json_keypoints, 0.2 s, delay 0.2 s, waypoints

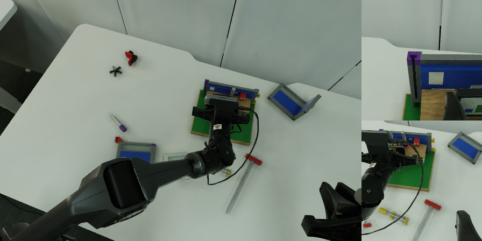R 285 -228 333, 73 24 -65, 28 -96 -4, 20. L 532 -13 98, 93 13 -35, 14 -99 -1, 43. Camera 164 -1 733, 38 13 -92, 31 -95 0
{"right": {"points": [198.3, -256.5, 410.8, 279.9, -209.0, 334.0, 290.9, -247.4, 332.4]}, "left": {"points": [421.0, -29.2, 140.6, 536.6, -44.3, 98.1, 527.7, 18.2, 98.6]}}

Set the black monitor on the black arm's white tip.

{"right": {"points": [198.4, -256.2, 410.4, 280.1, -208.3, 334.0, 291.2, -247.0, 332.2]}, "left": {"points": [420.7, -27.9, 134.0, 533.3, -22.8, 91.7, 530.6, -3.0, 91.6]}}
